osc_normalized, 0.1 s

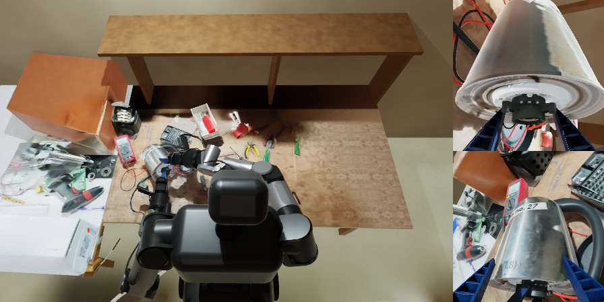R 432 304 143, 31 79 -53, 45 -61 -65, 82. L 379 322 86, 95 7 -31, 32 -10 94, 53. Camera -158 -20 1359, 46 3 -89, 2 -100 -2

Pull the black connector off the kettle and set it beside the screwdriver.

[0.000, 0.000, 0.000, 0.000, 0.000, 0.000, -0.61, 0.000, 0.000, 0.000, 0.000, 0.000, 0.000, 0.79]
